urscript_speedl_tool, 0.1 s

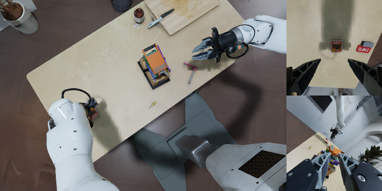R 213 672 288, -93 15 -34, -34 -70 63, 18. L -267 800 69, -9 98 17, -79 3 -61, 77. Camera 903, 0 99 17, 100 0 0

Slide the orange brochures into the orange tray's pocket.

speedl(in_tool([0.000, 0.000, 0.000, 0.00, 0.00, 0.00]), a=5) # right
rq_move(198) # right
speedl(in_tool([-0.005, 0.008, 0.023, -0.02, -0.01, -0.01]), a=5) # left
rq_move(2) # left
